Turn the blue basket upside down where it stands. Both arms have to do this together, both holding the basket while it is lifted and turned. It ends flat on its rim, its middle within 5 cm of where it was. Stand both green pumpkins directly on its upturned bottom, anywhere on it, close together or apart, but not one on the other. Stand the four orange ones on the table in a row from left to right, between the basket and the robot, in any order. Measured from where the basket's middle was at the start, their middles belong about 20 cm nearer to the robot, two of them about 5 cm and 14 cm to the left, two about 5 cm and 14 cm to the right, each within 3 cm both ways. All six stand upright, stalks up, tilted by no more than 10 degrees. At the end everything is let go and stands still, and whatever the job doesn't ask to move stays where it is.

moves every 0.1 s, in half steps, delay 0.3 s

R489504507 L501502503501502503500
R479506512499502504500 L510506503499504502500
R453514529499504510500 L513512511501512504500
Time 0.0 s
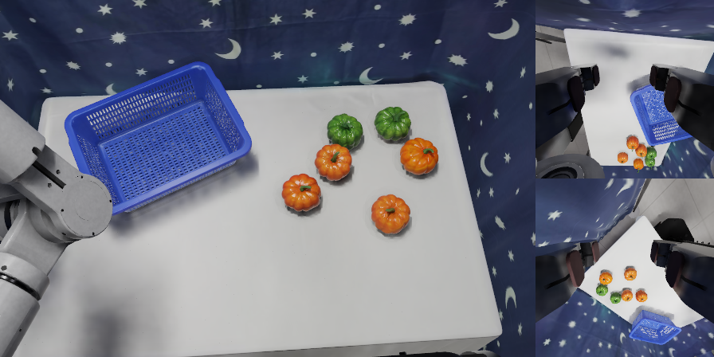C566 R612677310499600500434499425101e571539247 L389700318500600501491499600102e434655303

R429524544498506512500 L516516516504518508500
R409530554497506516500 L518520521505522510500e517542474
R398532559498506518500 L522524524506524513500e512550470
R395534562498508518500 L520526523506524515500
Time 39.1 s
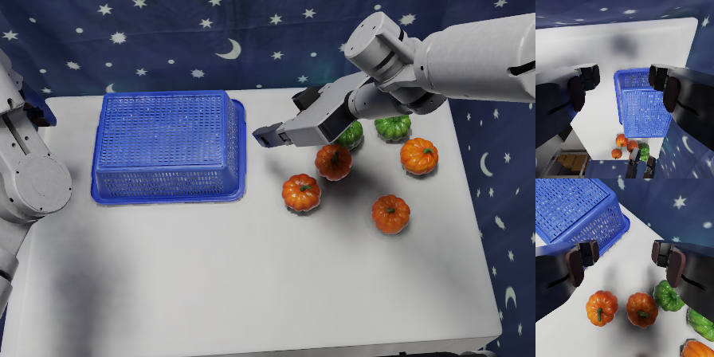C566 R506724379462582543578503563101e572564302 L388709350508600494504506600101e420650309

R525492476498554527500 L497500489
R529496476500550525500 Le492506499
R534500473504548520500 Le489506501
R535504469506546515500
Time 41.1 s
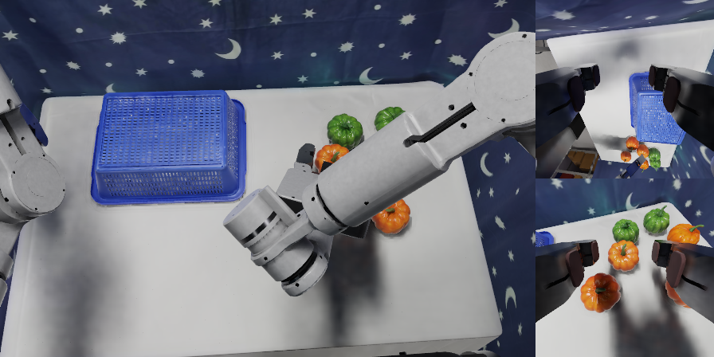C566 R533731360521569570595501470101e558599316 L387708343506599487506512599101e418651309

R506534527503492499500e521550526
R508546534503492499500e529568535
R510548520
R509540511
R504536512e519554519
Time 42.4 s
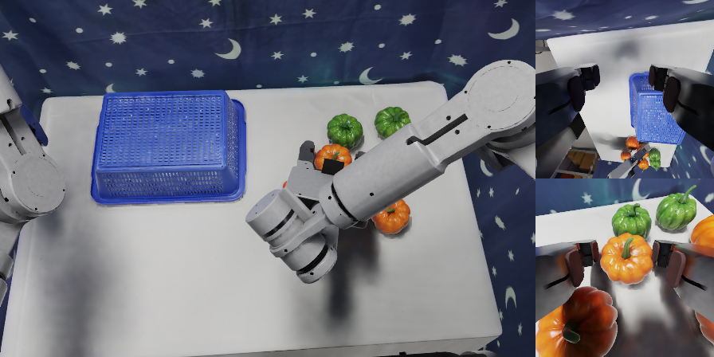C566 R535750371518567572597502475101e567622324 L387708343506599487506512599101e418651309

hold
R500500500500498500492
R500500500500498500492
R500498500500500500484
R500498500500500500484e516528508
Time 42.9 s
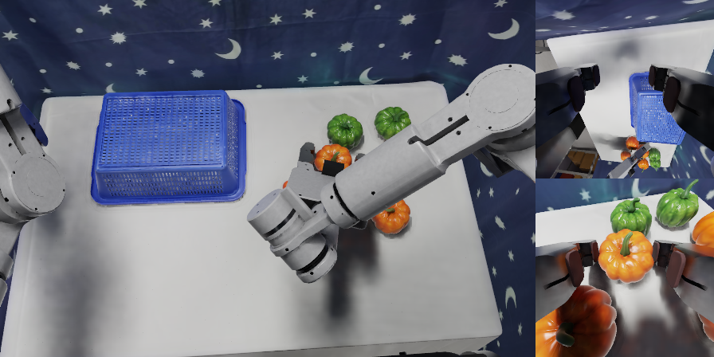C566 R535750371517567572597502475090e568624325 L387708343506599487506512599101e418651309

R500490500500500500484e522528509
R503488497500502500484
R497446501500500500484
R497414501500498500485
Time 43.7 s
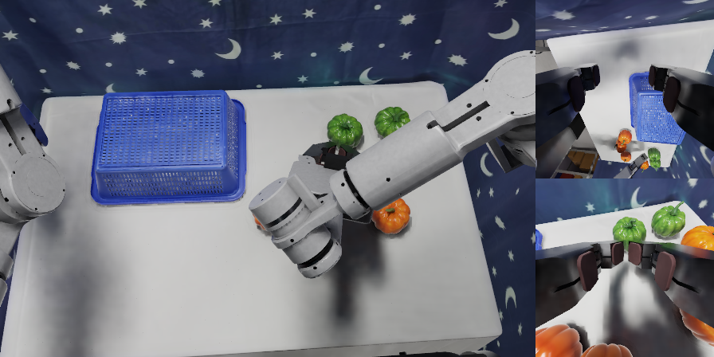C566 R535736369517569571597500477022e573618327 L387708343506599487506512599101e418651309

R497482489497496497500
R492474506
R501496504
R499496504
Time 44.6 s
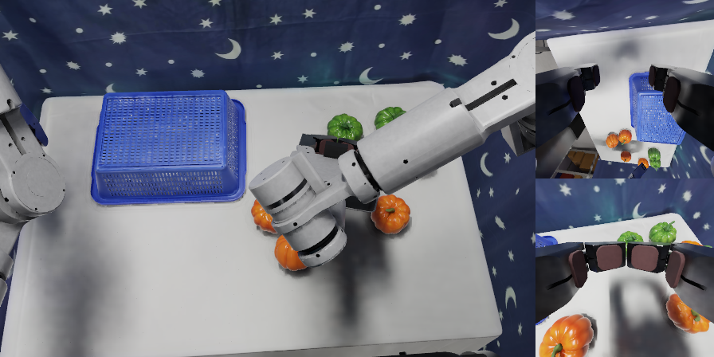C566 R534729369516569570598499478000e575610327 L387708343506599487506512599101e418651309

R498476493500500500540
R497476495500500500540
R497486497500500500540e496478494
R498496499500500500527e495484496
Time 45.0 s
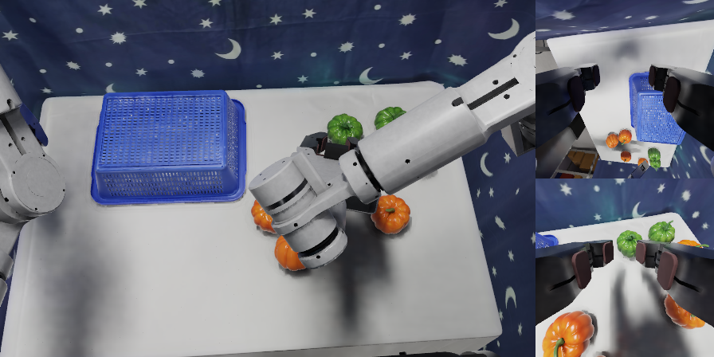C566 R534726367517570570598499478067e575609327 L387708343506599487506512599101e418651309

R499498502500500500511
hold
hold
hold
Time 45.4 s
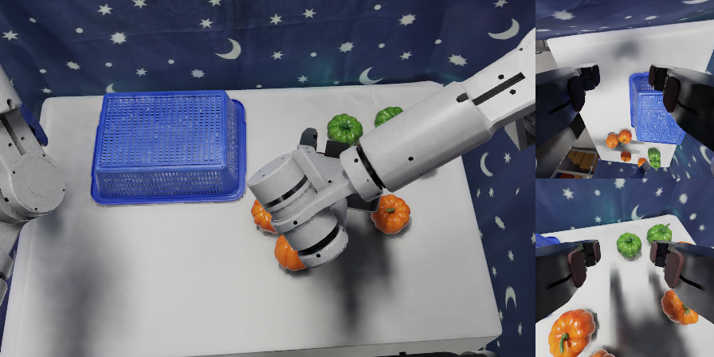C566 R534725367517570570598499478101e575606326 L386708343506599487506512599101e418651309

R492498491496494499500
R483498482492488499500
R460492455485470499500
R441488435480454498500e535430495
R436488426482448498500e535418488
R435486428486446498500
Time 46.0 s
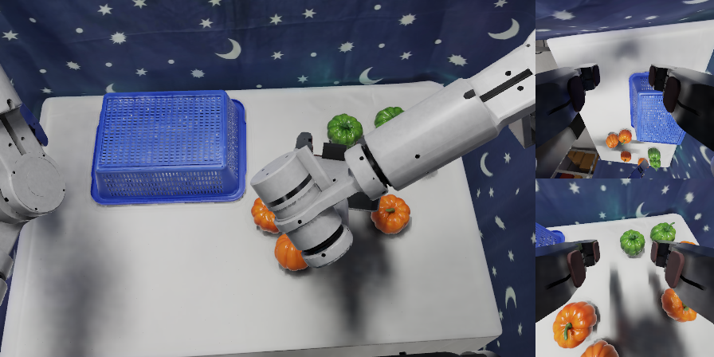C566 R529724362509574567599497490101e578602326 L386708343506599487506512599101e418651309

R437502429488444498500
R438514433489444501500e543452491
R445526436491446501500e529456488
R450530446497448503500
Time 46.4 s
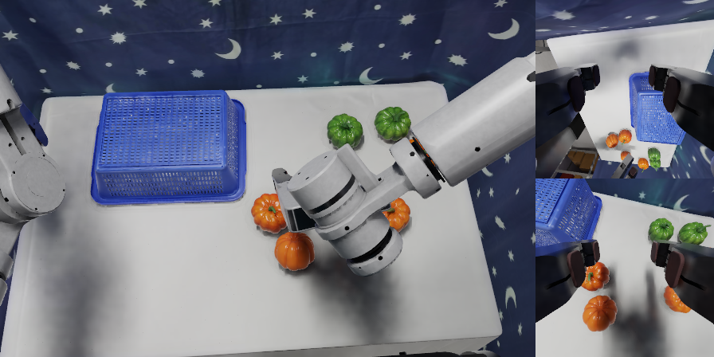C566 R512724343481582553593497537101e587590325 L386708343506599487506512599101e418651309

R466528462499464502500
R483522474499480502500e499492496
R491510489499490502500e494486492
hold
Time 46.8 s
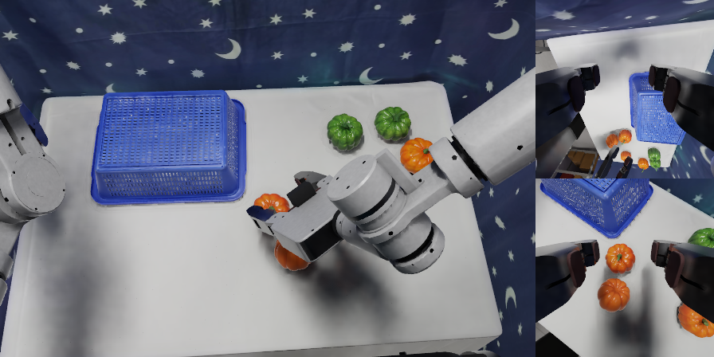C566 R503729334465583544578499563101e592586325 L386708343506599487506512599101e418651309

hold
hold
hold
R498510506
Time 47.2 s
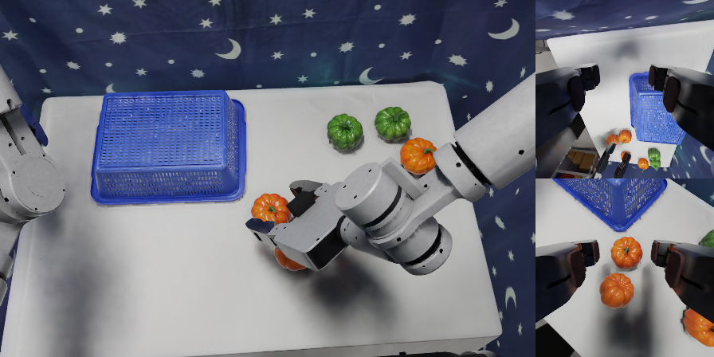C566 R502731332463583542575500566101e591587325 L386708343506599487506512599101e418651309

R496522511
R492536516
R490548518e475526505
R492546512e472524501
R495538509
R494536506
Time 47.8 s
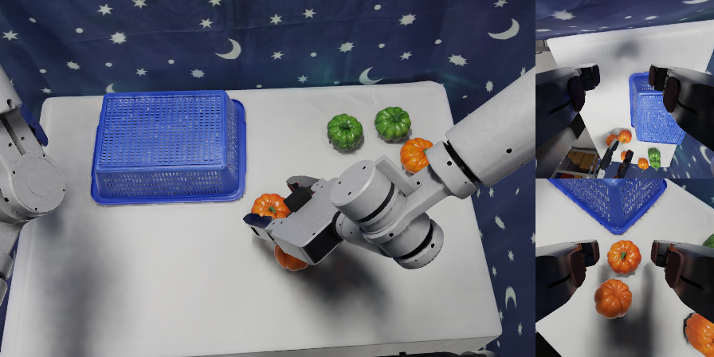C566 R500738337463583542575500566101e589591326 L386708343506599487506512599101e418651309

R494536506
R494536504
R494536504
R497526503
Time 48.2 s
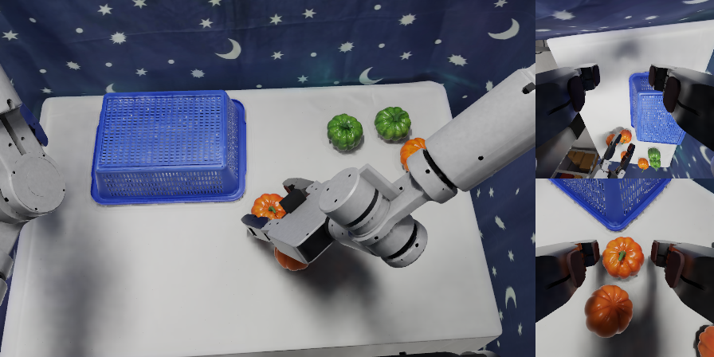C566 R499744338463583542575500566101e586596327 L386708343506599487506512599101e418651309

R497518501
R498508499
hold
hold
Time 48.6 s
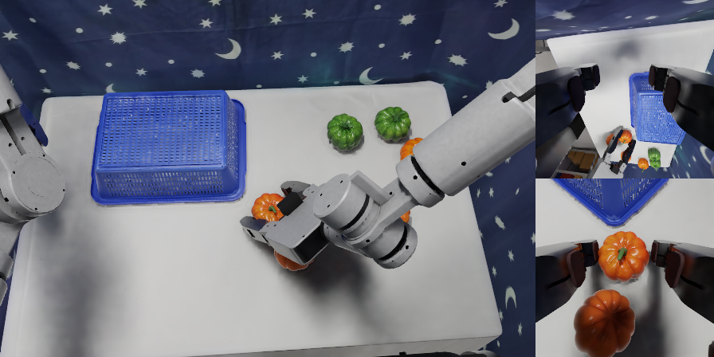C566 R498750339463583542575500566101e585600328 L386708343506599487506512599101e418651309

hold
R500500500500500500492
R500498500500500500492
R500498500500500500484
R500500500500500500484
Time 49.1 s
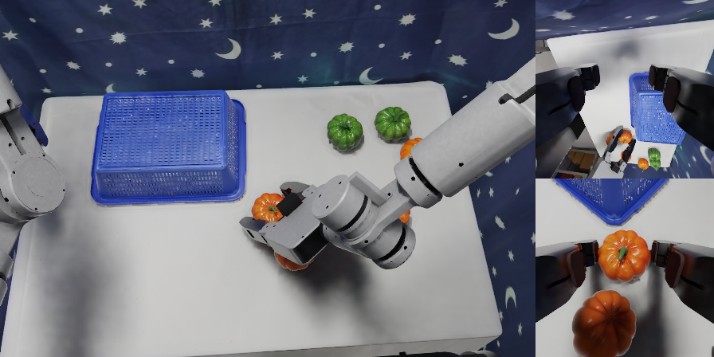C566 R498750339463583542575500566092e585601328 L386708343506599487506512599101e418651309

R500500500500500500484
R500498500500500500484
R500496500500500500484
R500494500500500500484
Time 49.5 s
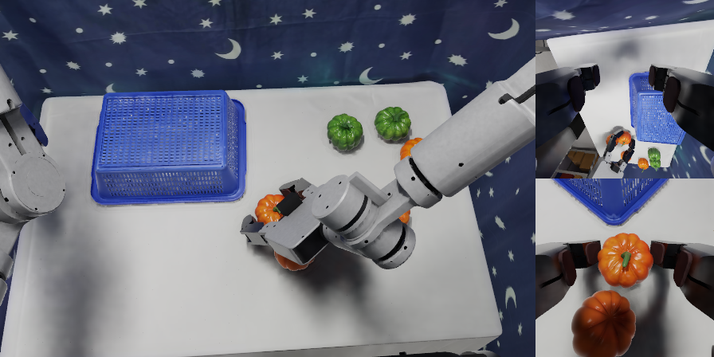C566 R498750339463583542575500566074e585601328 L386708343506599487506512599101e418651309

R500464500500500500484
R500434500500500500492
R492406504500500500492
R487392502500498500492
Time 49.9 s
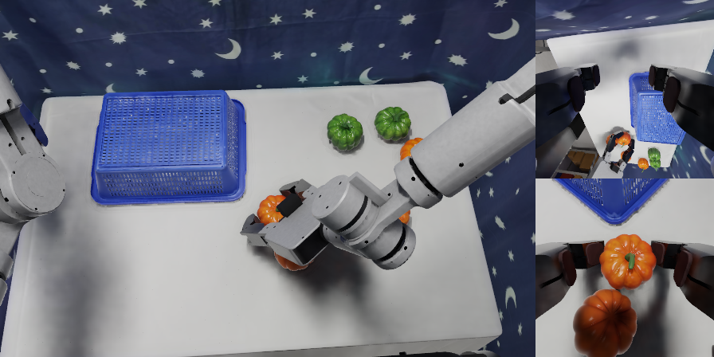C566 R498748337463583541575500566059e586597327 L386708343506599487506512599101e418651309

R468384502500492500490
R456386498500490500490
R422418495500482500490e492436461
R391454485496474499490e468474477
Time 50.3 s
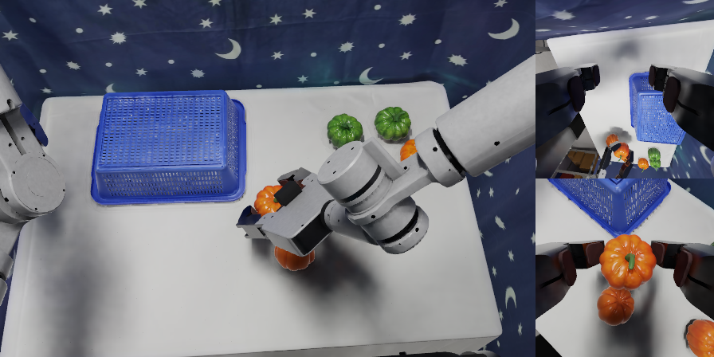C566 R496728336463584539572500569059e589582322 L386708343506599487506512599101e418651309

R374480480496468499490
R365494477497466501490
R360502471497466503490e448562519
R359502468496466505490e443564513
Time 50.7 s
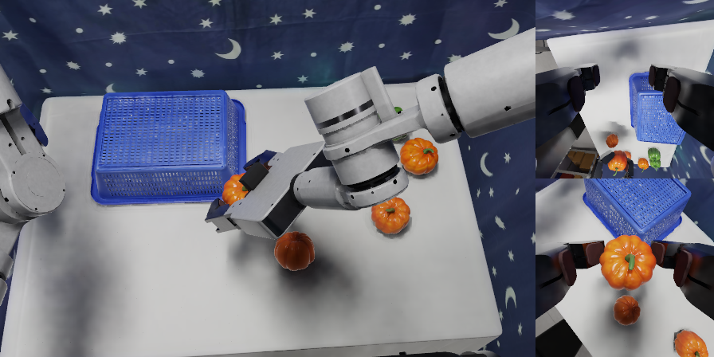C566 R475715335457585531558500581058e586575318 L386708343506599487506512599101e418651309

R362500472499464508490
R361502469500464513490
R361502467500464519490e460590514
R362502465501464521490e458592505
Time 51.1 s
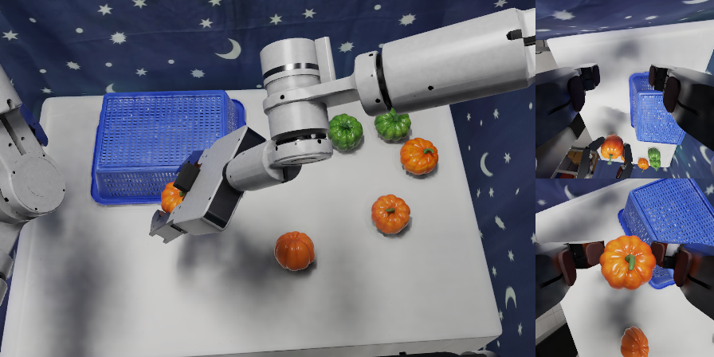C566 R446715329448584517533501594058e577589322 L386708343506599487506512599101e418651309

R384524477505470518490
R397544473503476518490
R429576479500484513490
R455602483499490508490e472600482
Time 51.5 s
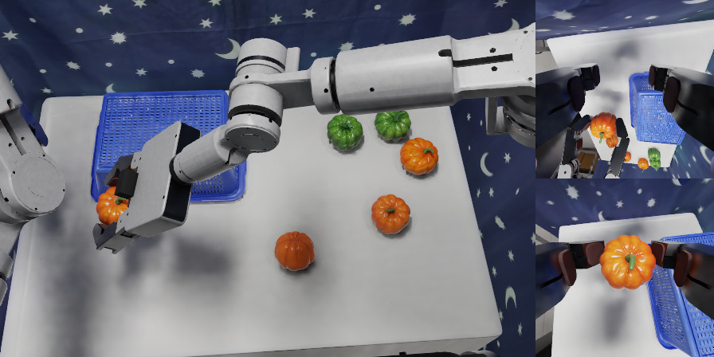C566 R418717323434575504506501600059e570610324 L386708343506599487506512599101e418651309

R477608488499494504490e477580480
R487606494499498502490
R493586496
R497568495
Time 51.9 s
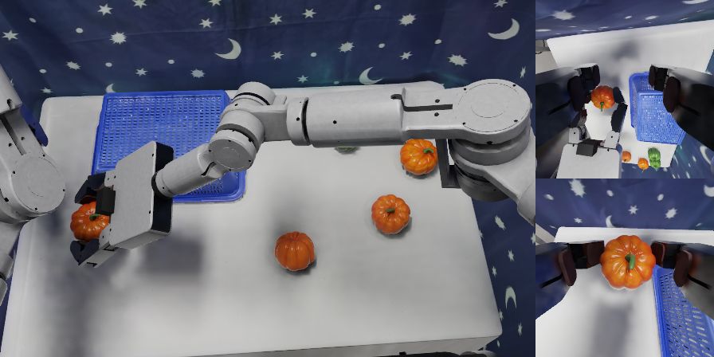C566 R407735321429571498497500600059e564632322 L386708343506599487506512599101e418651309

R499540497
R499518497e493498496
R501506498e494486500
R504506499
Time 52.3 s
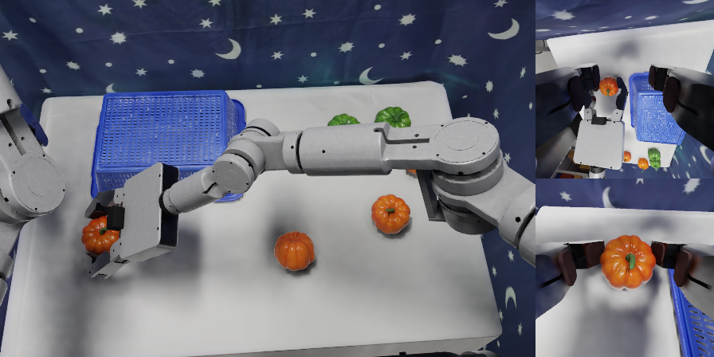C566 R406749320429570498497500600059e562644319 L386708343506599487506512599101e418651309

hold
hold
hold
R500500500500500500540
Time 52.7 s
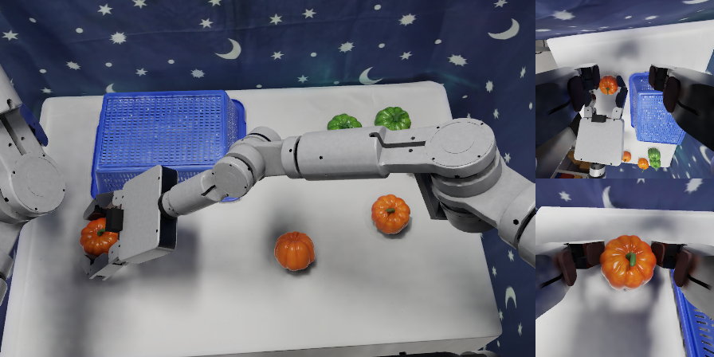C566 R405749319428569497496500600058e561643318 L386708343506599487506512599101e418651309

R500500500500500500540
R499500502500500500539
R499498502500500500513
hold
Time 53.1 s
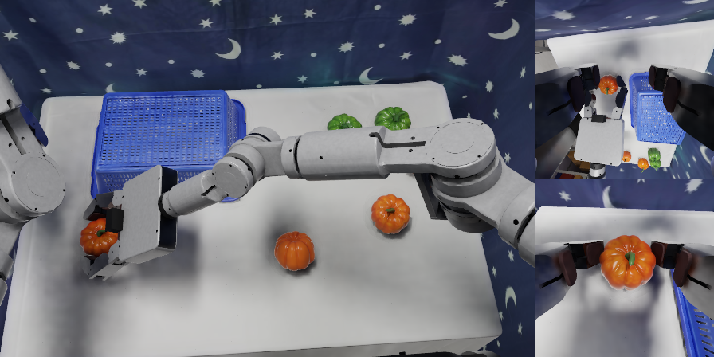C566 R405750319428570497496500600091e561643318 L386708343506599487506512599101e418651309

hold
R506482500e503468509
R513464500e508448515
R528440505503498499500
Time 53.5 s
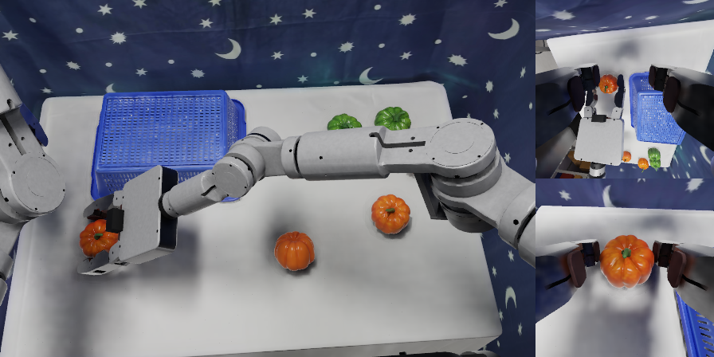C566 R405750319428570497496500600101e562641319 L386708343506599487506512599101e418651309

R535420507504496499500
R558420515517482493500
R577424521525470489500
R590432527530460487500
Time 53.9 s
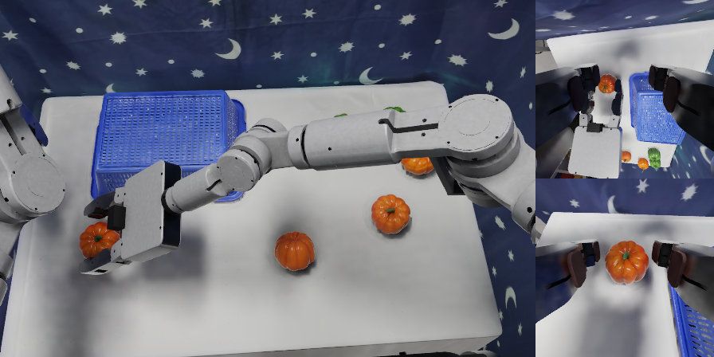C566 R412737318430571496492498600101e567628323 L386708343506599487506512599101e418651309

R598442530535454484500e546418513
R597452532535452484500e542426507
R599462531532450485500
R598466528528448486500
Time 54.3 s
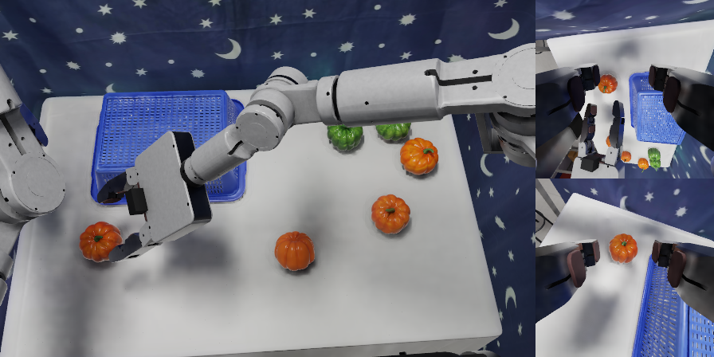C566 R431724323439579493460478589101e576613327 L386708343506599487506512599101e418651309

R598466528526448485500e530444497
R598470522525450487500e528434492
R605480520528450486500
R608500498530454485500
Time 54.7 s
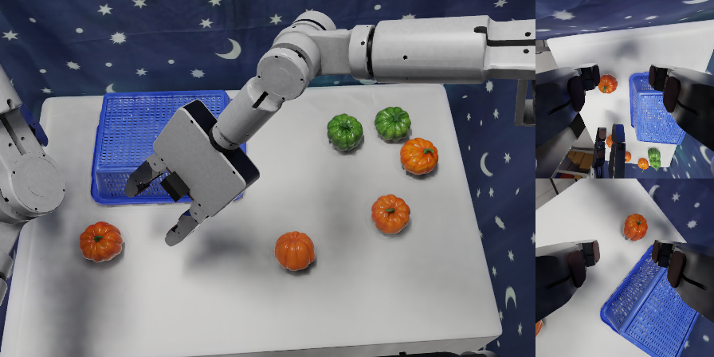C566 R449718326450586488430468564101e583603328 L386708343506599487506512599101e418651309

R608514479530460485500
R612524465531462483500e516406465
R614528466533462481500e501400452
R620530468533462477500
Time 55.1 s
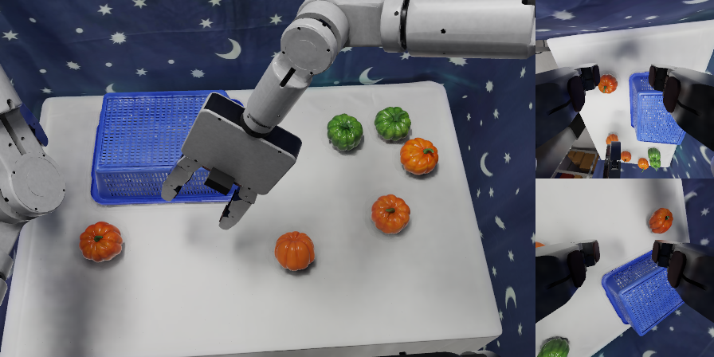C566 R472718326464593492410467529101e588589325 L386708343506599487506512599101e418651309

R615528464529462476500
R609526468526462477500
R604526467524464478500
R571518477516476484500
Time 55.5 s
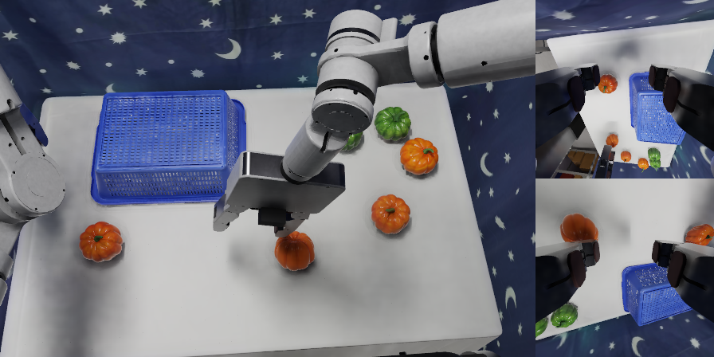C566 R497724319478597506402479496101e589573317 L386708343506599487506512599101e418651309

R540510486509486490500
R517504493504494495500
R507500498
hold
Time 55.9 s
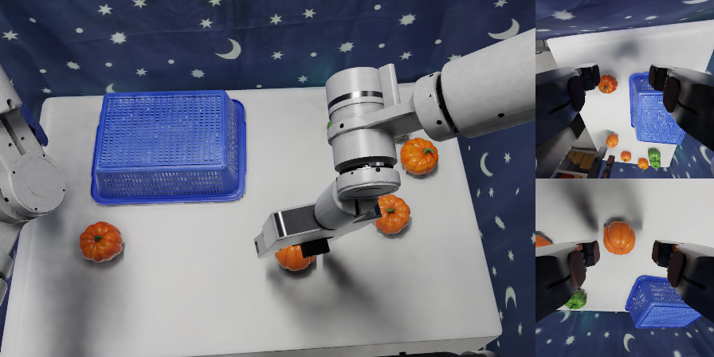C566 R512728313488598515403492475101e584564309 L386708343506599487506512599101e418651309

hold
hold
R499512502499498502500
R502524501
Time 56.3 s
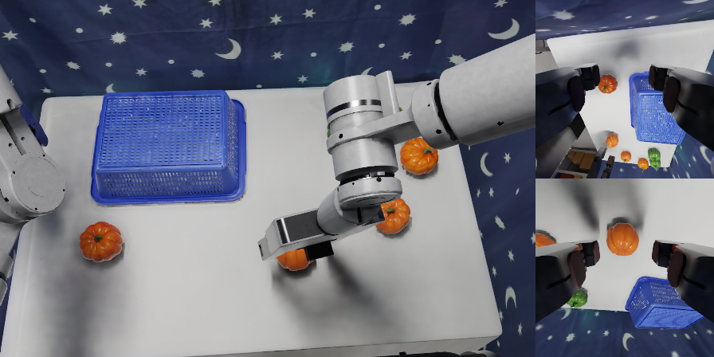C566 R513728313488598516403493475101e583564308 L386708343506599487506512599101e418651309

R506538502502498501500
R504548501502496501500
R502544501e484528516
R500538500e488528517
R498536499
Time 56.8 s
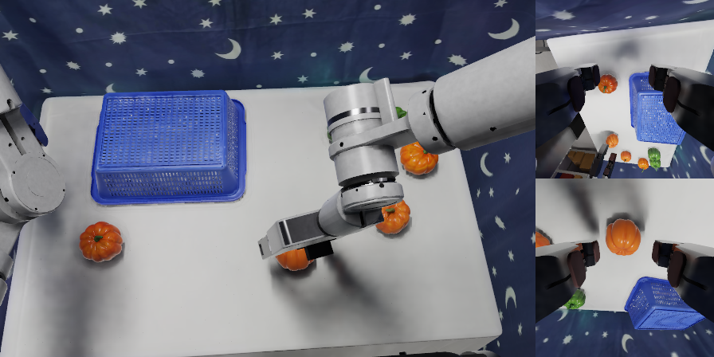C566 R513735315487598517404492472101e581566309 L386708343506599487506512599101e418651309

R499536502
R499534502
R499534502
R500526500
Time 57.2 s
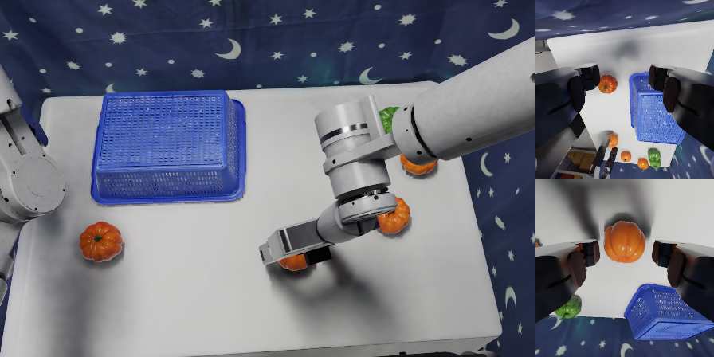C566 R513743315487598517404492472101e577571311 L386708343506599487506512599101e418651309

R500518500e503520516
R500508500e508516513
R497502497
hold
